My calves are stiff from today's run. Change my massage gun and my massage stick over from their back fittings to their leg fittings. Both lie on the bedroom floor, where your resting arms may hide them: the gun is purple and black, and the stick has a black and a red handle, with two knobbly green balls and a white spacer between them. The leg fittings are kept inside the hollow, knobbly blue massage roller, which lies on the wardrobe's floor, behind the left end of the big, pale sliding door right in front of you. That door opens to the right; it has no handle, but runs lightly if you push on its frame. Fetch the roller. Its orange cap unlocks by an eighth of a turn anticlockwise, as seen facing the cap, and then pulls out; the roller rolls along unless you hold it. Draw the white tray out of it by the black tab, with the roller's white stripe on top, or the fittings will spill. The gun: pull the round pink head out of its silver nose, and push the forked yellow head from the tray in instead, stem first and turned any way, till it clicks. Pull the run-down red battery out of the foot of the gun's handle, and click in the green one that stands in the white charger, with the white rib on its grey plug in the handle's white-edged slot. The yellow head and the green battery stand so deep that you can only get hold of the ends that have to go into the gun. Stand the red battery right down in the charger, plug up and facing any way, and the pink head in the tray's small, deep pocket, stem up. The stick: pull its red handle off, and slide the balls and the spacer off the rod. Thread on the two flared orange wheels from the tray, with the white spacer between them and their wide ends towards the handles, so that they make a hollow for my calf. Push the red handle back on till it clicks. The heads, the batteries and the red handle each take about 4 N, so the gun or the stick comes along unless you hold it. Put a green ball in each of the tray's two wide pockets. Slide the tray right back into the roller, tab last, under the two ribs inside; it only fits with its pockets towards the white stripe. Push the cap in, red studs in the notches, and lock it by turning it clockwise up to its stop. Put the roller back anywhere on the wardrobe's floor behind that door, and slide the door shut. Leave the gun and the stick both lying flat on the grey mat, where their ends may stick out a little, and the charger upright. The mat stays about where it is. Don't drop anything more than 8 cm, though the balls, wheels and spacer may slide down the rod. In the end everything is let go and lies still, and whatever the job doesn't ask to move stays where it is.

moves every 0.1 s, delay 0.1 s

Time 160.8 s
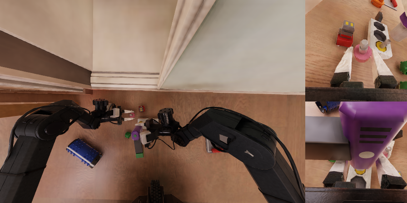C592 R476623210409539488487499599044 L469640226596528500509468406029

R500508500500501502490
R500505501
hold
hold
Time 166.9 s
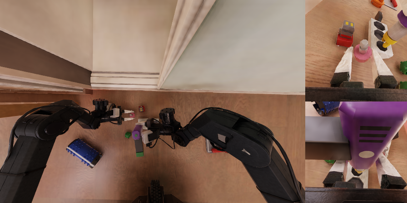C592 R476623211407536491489496599044 L469640226596528500509468406029

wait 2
R512491499498501497490
R524483498496501493490
R535485500496502491490
R539492504497503490490
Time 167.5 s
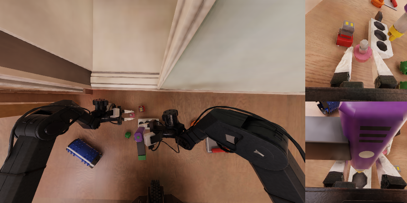C592 R481619209409540490489501599044 L469640226596528500509468406029

R540499504497503489490
R540501501496503489490
R540501501496503489490
R542503501496503488490
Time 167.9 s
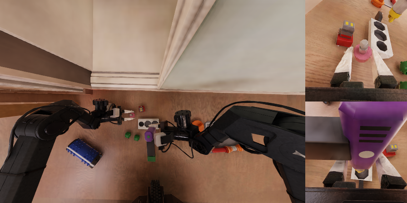C592 R496618209415552491493508600044 L469640226596528500509468406029

R531502501498503491490
R530502500498503491490
R535502498497503490490
R542504499496504488490
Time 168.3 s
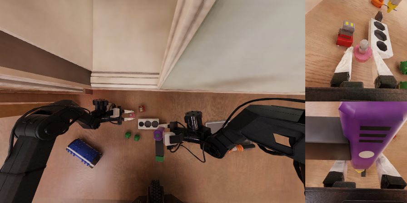C592 R508619209422561491498512599044 L469640226596528500509468406029

R532503501497503491490
R531502500497503491490
R536503498497504490490
R543504496496504487490
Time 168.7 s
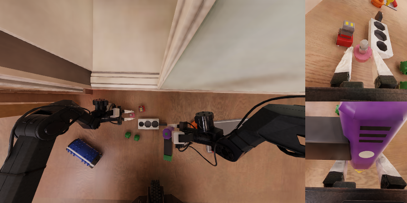C592 R518619210428569492504515599044 L469640226596528500509468406029

R532504497497503490490
R531502499497503491490
R536503496496504489490
R544505495496504487490
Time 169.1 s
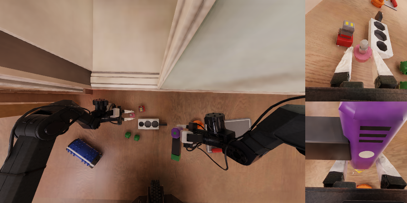C592 R532620208438578492511519598044 L469640226596528500509468406029

R533504496497503490490
R532504496497503490490
R536504494496504489490
R544505493496505487490
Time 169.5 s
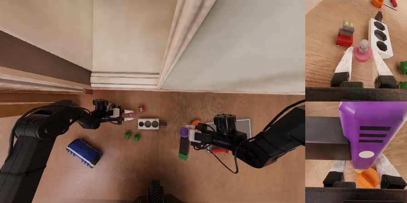C592 R544621208447585492518520596044 L469640226596528500509468406029

R534504494497504490490
R533504494497504490490
R537506494496504489490
R545507493495505486490
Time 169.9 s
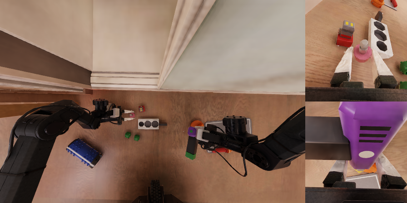C592 R556623206457590492526521594044 L469640226596528500509468406029

R534505494496504489490
R533505494497504490490
R537506492496504489490
R545508490495505487490
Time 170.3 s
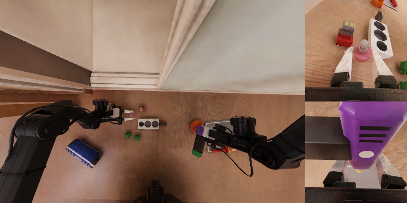C592 R568624205468594491534520592044 L469640226596528500509468406029

R534506491496504490490
R534507492496504490490
R538508491496505489490
R545509490496506487490
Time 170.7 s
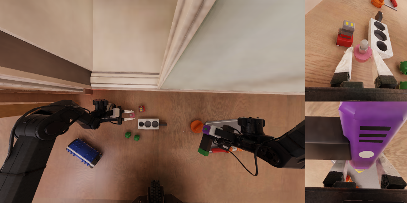C592 R580626204479597489541519589044 L469640226596528500509468406029

R534507491496504490490
R534507491496504490490 L506495493504501502490
R539508489496505489490 L512490487509502503490
R547509489496505487490 L517485481510503503490
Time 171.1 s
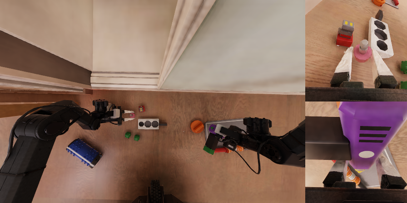C592 R592629202489599487548516586044 L469640224595530500509472405029

R536507490496504490490 L513487488508503502490
R534507489496504490490 L512490488508502502490
R539508488496505489490 L514492486510502503490
R546508488496505487490 L518491480510503503490
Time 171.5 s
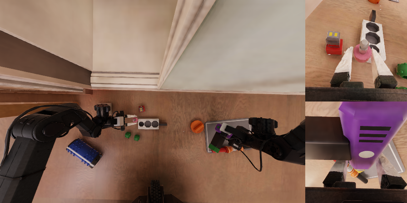C592 R604632200499599485554513583044 L474636219594534501507485401029

R536506490496504490490 L514493484506502502490
R534508489496504490490 L510498488505502501490
R537510488496504489490 L509502489506502502490
R540511489497504488490 L509504489505501502490
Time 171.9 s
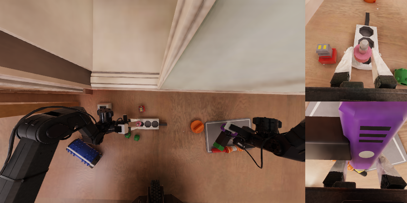C592 R615635199510598483559508580044 L479634215593536503504496400029

R532508489497504491490 L508502488503501501490
R523510489496503494490 L504504491
R520511489496502494490 L502505494
R518511491497501494490 L501505496
